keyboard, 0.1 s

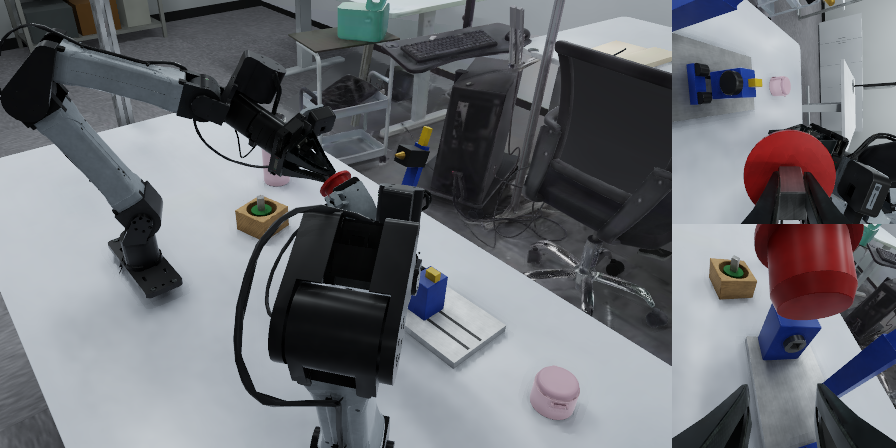R 33 522 741, -23 37 90, 85 -37 37, 39. L -16 457 823, 80 39 -45, 23 -90 -37, 14. Camera 692, 0 56 83, 100 0 0

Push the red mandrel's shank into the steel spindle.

L> x14
